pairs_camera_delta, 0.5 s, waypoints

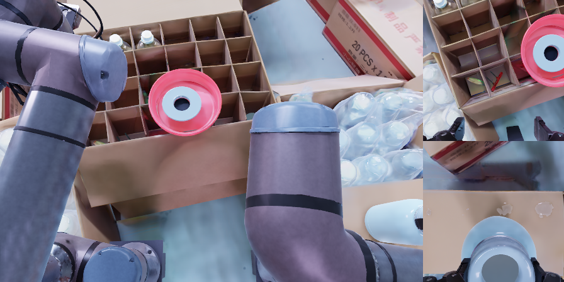R 569 206 745, -2 30 95, -99 11 -5, 75. L -285 -115 658, -5 37 93, 99 14 0, 88. Camera 1291, 1 -36 -93

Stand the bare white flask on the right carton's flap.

R: position x=+0 y=+3 z=+7 rotation rx=-0.1 ry=-0.2 rz=+0.0 grip=-10 | L: position x=+0 y=+0 z=+0 rotation rx=-0.3 ry=-0.1 rz=+0.0
